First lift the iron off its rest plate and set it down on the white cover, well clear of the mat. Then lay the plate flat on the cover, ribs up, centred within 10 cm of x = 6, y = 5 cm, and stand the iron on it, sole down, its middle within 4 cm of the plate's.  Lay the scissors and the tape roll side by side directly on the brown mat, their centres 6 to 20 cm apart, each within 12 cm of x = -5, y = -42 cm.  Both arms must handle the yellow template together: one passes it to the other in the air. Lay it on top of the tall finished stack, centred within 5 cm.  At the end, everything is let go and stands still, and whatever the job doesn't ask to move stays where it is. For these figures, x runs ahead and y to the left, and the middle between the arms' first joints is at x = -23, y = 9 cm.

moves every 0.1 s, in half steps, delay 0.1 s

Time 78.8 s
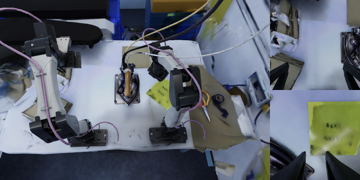C561 R533700380508599508574500433033 L426648365497589545600501505090

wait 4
R503510508499500502500
R505522513497500503500
R511554526490500509500
R516584539487500512500
R523604544485500515500
R520606545487498516500
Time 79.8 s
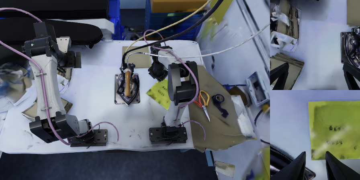C561 R534708383504600502573498432033 L426648365497589545600501505090

R509584536495496513500
R502564527501496509500
R498542514502496505500
R500534504
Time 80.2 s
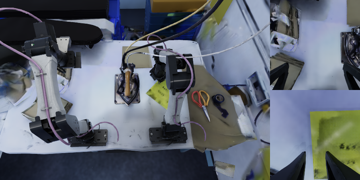C561 R535720389499600498573499432033 L426648365497589545600501505090

R504530495
R505526489
R505522487
R506522485
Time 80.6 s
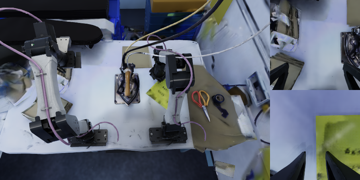C561 R535721390498600500574501432033 L426648365497589545600501505090

R507522483494498500500
R507522483494498500500
R506520485
R506512492
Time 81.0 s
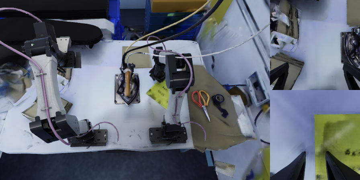C561 R535723389498600499574501433033 L426648365497589545600501505090

R503504497
R503504497
R503504497
R503504497
R503504497
R503504497
R503504497
R503504497
R503504497
R502504496
R502502496
R503502497
R503502497498500499468
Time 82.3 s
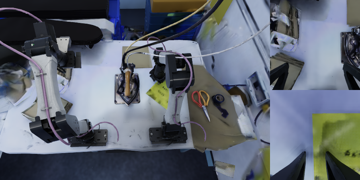C561 R535724389498600498575500433033 L426648365497589545600501505090

R503502497498500499468
R495504502501500503485
R496504500500500500492
R494504498500500500492
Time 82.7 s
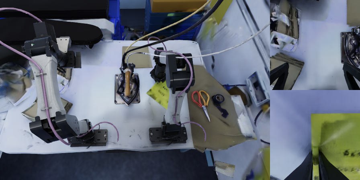C561 R536724388499600498574500433009 L426648365497589545600501505090

R496502498500500500492
R496490498
R496478498
R496448498
R497418501
R497410501
R496388509506500502492
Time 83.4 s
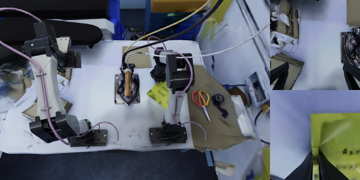C561 R536723387499600495574498433009 L426648365497589545600501505090

R496374509508500501492
R496378509508500501492
R494374504508500501492 L510502497499502497500
R496372498 L519502497496504494500
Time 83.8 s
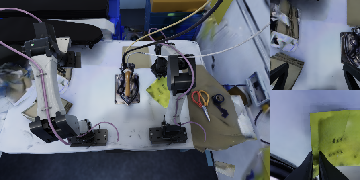C561 R536710389499600496574498433009 L426648365497589545600501505090

R495380496 L522502494496504494500
R495374491506498502492 L550506488489508485495
R493372484506498502492 L573508485485510479495
R493386484506498502492 L571506484485510479500
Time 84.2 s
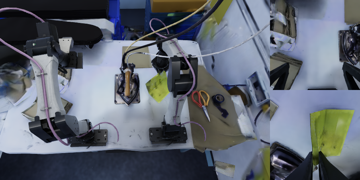C561 R536698390499600495574498433009 L430649365501590543600498501087

R489392478508494506492 L577506482482508475494
R486398471508492508492 L581506477481508473494
R484402472510490508492 L583508478481510473500
R479402472513488512492 L586508475479510472495
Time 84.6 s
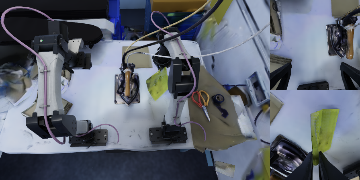C561 R536688388498600495575498434009 L441650363513593535599488494080

R475406466514486514492 L589508474477510471495
R473414465514484514492 L585506477479508472500
R467420460515480515492 L588506476479508472495
R461424458517478518492 L591504475477508471495
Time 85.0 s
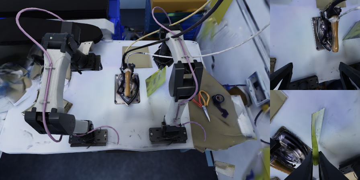C561 R534681385494600496578502438009 L454652360526593526596476489075

R461432458517478518492 L583504476479510472500
R460438451516478519492 L585506477477510471495
R459444448513476521492 L588506476475510470495
R460446451514476519492 L586506475477510473500
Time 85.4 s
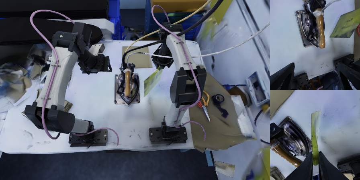C561 R530675380488599500583510446009 L466653358538591516592464485069

R459444453516476519492 L590508476475510470494
R458444450515474521492 L592508477475510470495
R460446451515476521492 L586510479477510473500
R460446451515476521492 L588510480477510471495
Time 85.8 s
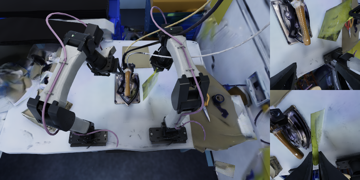C561 R525671374480598502587518455009 L479654355550587504586452483063

R460448451515476521492 L586508481477510473495
R461450452516476519492 L581508482478508474500
R468454461513482516492 L562504487482506480500
R471456464513484516492 L550504488484504481500
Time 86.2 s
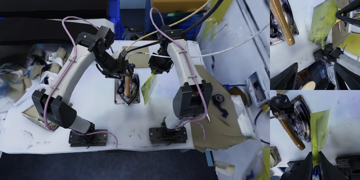C561 R521668368474596503590526464009 L491655352558581493579441482059

R474458470511486515492 L543502490485504483500
R474460468512486513492 L544504488485506485500
R475460470512486513492 L539506488486506488500
R477462471512488513492 L535506488487504488500
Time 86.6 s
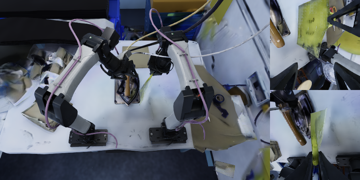C561 R519666365470595502591529469009 L497655352563577489575436483059

R481462473510490513492 L529504488487504488500
R480464475511490511492 L526504489489504491495
R480464475511490511492 L526504489489504491495
R480464475511490511492 L528506490489504491500
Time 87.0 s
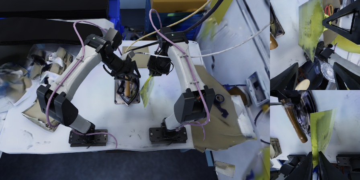C561 R518665364468595502591532472009 L500656351566574486572433483056

R484464476511492511492 L521504491490504494500
R485466479509494510492 L515504491490502494500
R486468481510494508492 L509504493491502496500
R488468482510496508492 L508502492493502497500
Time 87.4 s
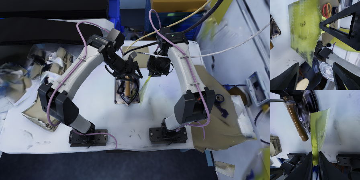C561 R517665363466594502591533474009 L502656351567572484570431484055

R488468482510496508492 L508504492493502497500
R490468483510496508492 L508504492493502497500
R491472485508496508492 L506504492493502497500
R492482492505498504492 L504504495
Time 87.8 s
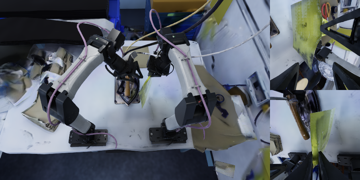C561 R516662361465593504590535476009 L503656350568571483570430484055

R496490500 L502502496
R498494506
R500494506
R500498504
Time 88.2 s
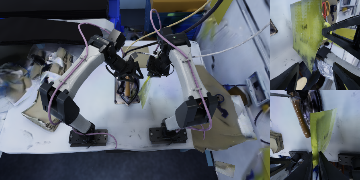C561 R516661360463593505590537477009 L503656350569570481569429485055

hold
hold
hold
hold
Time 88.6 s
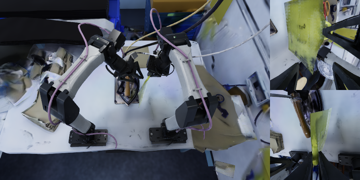C561 R516661360463593505590537478009 L503656350569570481569429485055

hold
hold
hold
hold
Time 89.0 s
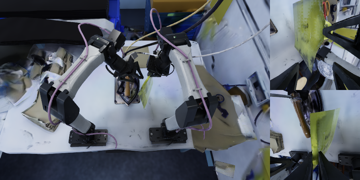C561 R516661360463593505590537478009 L503656350568570481569429486055

hold
hold
hold
hold
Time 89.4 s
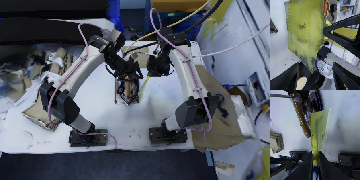C561 R516660360463593505590537477009 L503656350568570481569429486055

hold
hold
hold
hold
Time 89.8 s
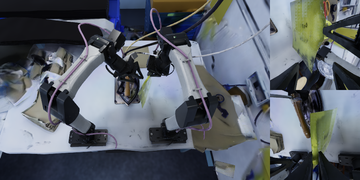C561 R516660360463593506590537477009 L503656350568570481569429486055

hold
hold
L504504500
L507508499
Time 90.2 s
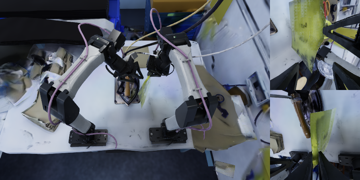C561 R516661361463593506590537477009 L503656350568570481569429486055

L519520497
L531528498
L537530500507498499500
L534524506510498497500
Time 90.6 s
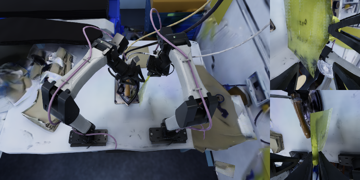C561 R516661361463593506590537477009 L505660348567571478570429487055

L530516512512496498500
L522506515512496496500
L518504514512496496500
L517504511510496497500
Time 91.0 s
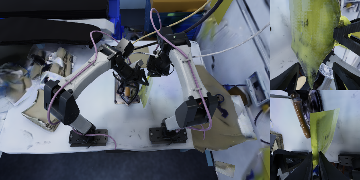C561 R516661361463593506590537477009 L510665346567571477570430487055

L516504509510496497500
L516502509510498497500
L513502512510498497500
L511500511510498497500
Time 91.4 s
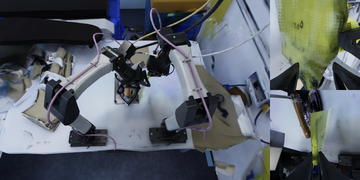C561 R516661361463593506590537477009 L512667346567570477570429488055

L511502511509498499500
L509502510509498499500
L507498509509498499500
L504498510509498499500
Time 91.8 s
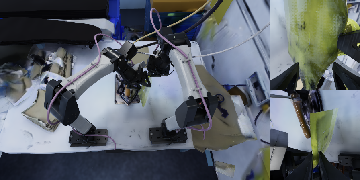C561 R516661361463593506590537477009 L513668346568570478570429487055

L503496510509498499500
L503496510507498499500
L503496510507498499500
L503494508507498499460
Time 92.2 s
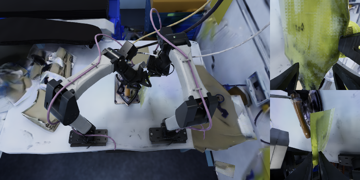C561 R516661361463593506590537477009 L513668346568571479570429487055

L502494505505500498460
L499496502504500500463
L497496501503500499484
L496500500499500502492
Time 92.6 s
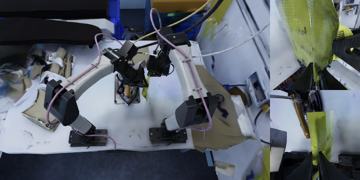C561 R515661361463593506590537477009 L514668347568570481569429485008

L496500500499498502492
L496500498499500502492
hold
hold
